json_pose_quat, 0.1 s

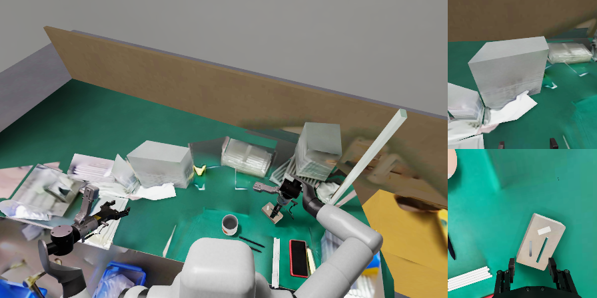R 452 -258 82, 5 9 -99, 88 -48 0, 51. L 358 429 283, 75 -32 -58, -37 -93 3, 71. Camera -59 -8 1217, 62 1 -78, 3 -100 1
{"right": {"position": [0.452, -0.258, 0.082], "rotation": [0.024, -0.859, -0.510, -0.045], "gripper": 0.051}, "left": {"position": [0.358, 0.429, 0.283], "rotation": [0.098, 0.875, -0.162, 0.446], "gripper": 0.071}}

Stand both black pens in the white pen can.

{"right": {"position": [0.420, -0.214, 0.058], "rotation": [0.046, -0.842, -0.534, -0.062]}}
